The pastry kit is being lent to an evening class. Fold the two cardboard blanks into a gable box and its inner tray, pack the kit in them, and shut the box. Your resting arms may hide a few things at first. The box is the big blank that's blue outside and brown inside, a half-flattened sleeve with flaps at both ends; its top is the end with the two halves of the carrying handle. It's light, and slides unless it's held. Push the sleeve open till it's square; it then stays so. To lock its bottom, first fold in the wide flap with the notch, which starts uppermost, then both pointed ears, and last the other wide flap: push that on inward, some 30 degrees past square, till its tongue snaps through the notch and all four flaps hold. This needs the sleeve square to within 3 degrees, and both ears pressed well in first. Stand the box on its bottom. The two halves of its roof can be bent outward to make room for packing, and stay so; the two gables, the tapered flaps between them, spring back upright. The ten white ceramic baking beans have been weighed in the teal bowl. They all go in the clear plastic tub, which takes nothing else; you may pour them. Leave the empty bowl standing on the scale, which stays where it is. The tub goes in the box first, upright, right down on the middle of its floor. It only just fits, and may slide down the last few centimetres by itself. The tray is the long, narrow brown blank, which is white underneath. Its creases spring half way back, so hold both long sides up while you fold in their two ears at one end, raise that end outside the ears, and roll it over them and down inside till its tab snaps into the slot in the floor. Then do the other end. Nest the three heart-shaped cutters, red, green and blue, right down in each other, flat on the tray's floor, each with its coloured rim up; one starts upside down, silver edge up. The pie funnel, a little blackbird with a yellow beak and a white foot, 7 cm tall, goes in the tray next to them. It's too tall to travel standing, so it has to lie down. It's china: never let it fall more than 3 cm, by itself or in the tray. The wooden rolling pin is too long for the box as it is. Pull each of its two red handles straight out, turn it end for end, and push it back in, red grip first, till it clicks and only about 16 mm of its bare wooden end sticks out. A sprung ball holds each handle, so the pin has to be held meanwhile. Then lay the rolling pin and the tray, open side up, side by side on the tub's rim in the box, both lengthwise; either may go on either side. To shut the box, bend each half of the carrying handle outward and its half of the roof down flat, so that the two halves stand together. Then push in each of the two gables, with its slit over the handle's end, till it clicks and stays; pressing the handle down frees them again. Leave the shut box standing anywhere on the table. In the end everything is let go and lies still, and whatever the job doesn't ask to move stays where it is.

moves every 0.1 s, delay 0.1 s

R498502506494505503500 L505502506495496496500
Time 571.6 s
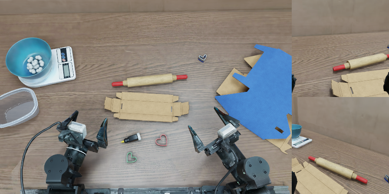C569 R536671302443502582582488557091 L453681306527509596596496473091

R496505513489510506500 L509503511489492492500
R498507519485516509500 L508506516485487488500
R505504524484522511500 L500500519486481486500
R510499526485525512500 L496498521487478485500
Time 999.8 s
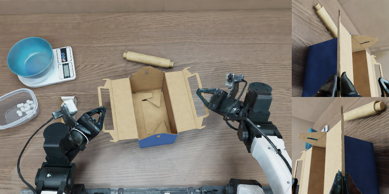C569 R536682326426537556551585511003 L463682310545535583552415507002

R500501496497499504498 L504504498498503498498
R500501496497499503524 L505504498498503498524
R500501497498499503524 L504504498498502499524
R500500498499499502515 L502502499498501500516
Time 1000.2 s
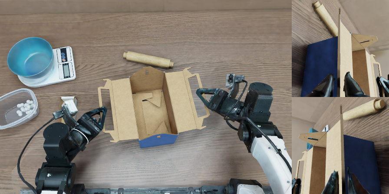C569 R536683326425537555549587509018 L463683310547535581551414507017

R500499499
R500498500
L499498501
L499498501
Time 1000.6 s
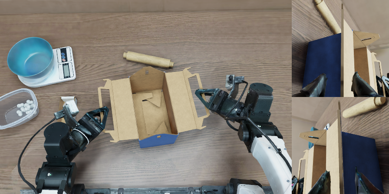C569 R536683325424536554547588507025 L464683309547536580551414508026

L499497501
L499497501
L499496502
L500496502
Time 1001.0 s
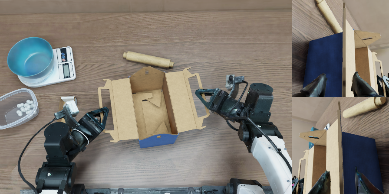C569 R536683325424536554547588507025 L464684309547536580551414509026

L500496501
L500496501
L500496501
L500497501
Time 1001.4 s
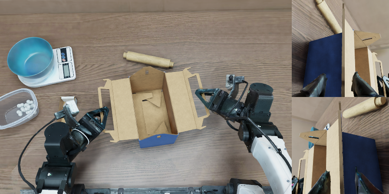C569 R536683325424536554548588508025 L464683309547536580551414509026

hold
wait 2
R512493504 L488490499501500500500
R523486507500501499500 L476481498502499500500
R522481509 L477478498504501500500
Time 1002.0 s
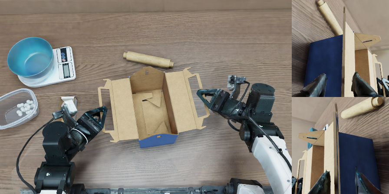C569 R539684325425538554548588505025 L461682309545538581550414512026

R514474519508495498500 L477482498502504503500
R507476523508491496500 L473490497498506506500
R504481520507491496500 L477494499498506507500
R495483526510489494511 L476496502498507511500
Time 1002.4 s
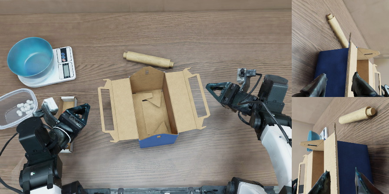C569 R544680330425539553550587507025 L449678309540542582551416519026

R487486532511486492511 L472499504496506514500
R484490533509486492505 L469501506496504515500
R480491534510485491508 L466502507496503516500
R480491536511485490508 L462504506495502518500
